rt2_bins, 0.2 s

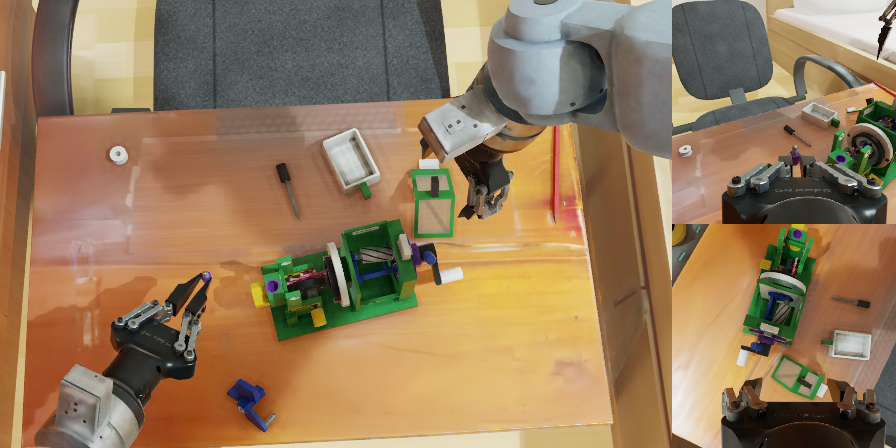R 445 -135 156, 2 17 -99, 88 46 9, 72. L 362 127 121, 76 -41 -50, -47 -88 1, 10. Camera 102 -2 1099, 31 -2 -95, -5 -100 0

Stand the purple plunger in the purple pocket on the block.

0 128 128 128 128 128 128 78 126 109 126 128 129 121 255
